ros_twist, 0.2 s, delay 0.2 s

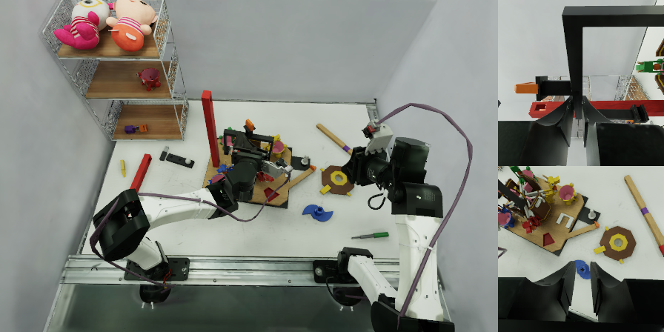R 232 -267 295, 77 30 -56, 31 -95 -8, 20. L 335 39 286, 99 -17 -1, -1 2 -100, 12. Camera -160 31 953, 51 -2 -86, 1 -100 3

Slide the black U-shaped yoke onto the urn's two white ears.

right_twist: {linear: {x: 0.000, y: 0.000, z: 0.000}, angular: {x: 0.00, y: 0.00, z: 0.00}}
right_gripper: {position: 0.020}
left_twist: {linear: {x: 0.000, y: 0.000, z: 0.000}, angular: {x: 0.00, y: 0.00, z: 0.00}}
left_gripper: {position: 0.000}
